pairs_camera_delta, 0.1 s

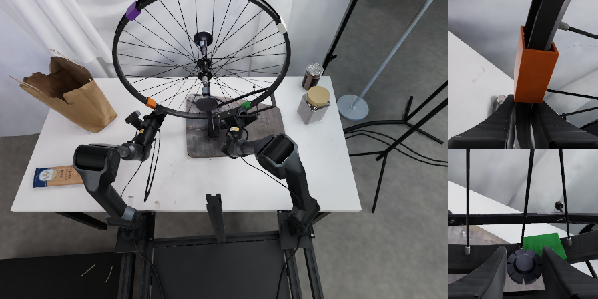R 68 -161 1061, 20 -72 67, 85 -21 -48, 28. L -265 -164 1036, 18 -79 59, 70 -32 -64, 13. Camera 1021, -2 -46 -89

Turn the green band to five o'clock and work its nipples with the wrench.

R: position x=-2 y=+0 z=+0 rotation rx=+0.0 ry=-0.4 rz=-0.3 grip=-28 | L: grip=-4
